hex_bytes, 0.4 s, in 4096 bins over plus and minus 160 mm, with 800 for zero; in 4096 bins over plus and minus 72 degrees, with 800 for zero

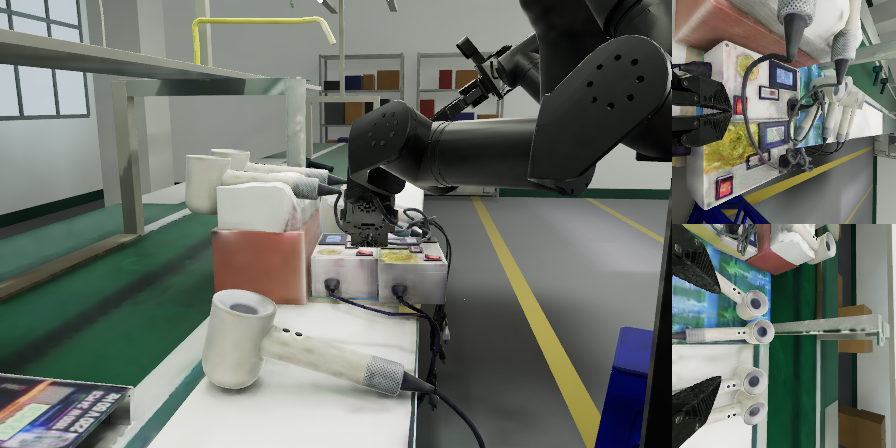R 225 54 1424, -81 58 7, 10 2 100, 95. L 57 235 945, 6 57 82, 100 1 -8, 0. Camera 339, 0 21 98, 100 1 0

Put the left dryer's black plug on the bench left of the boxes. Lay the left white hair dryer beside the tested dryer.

7E176B8108267DE7C66D28597F77988038037EF93B
